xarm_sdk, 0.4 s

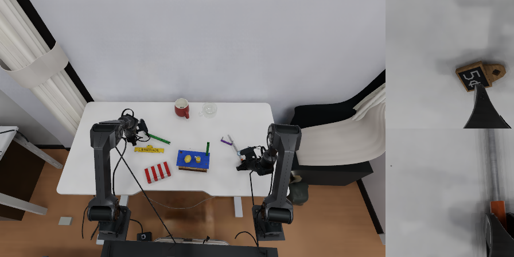R 310 -285 14, 47 19 -86, 38 -93 0, 11. L 445 351 38, 11 25 -96, -88 -42 -21, 31. Camera -135 -16 1090, 52 1 -85, 1 -100 -1
right.set_servo_cartesian([309.8, -285.0, 14.2, -180.0, -30.5, 22.1])
right.set_gripper_position(97)
left.set_servo_cartesian([445.3, 351.5, 37.5, -167.9, 10.2, -62.3])
left.set_gripper_position(263)

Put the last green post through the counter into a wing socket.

right.set_gripper_position(0)
left.set_servo_cartesian([442.2, 340.3, 48.2, -163.8, 5.1, -42.5])
left.set_gripper_position(257)
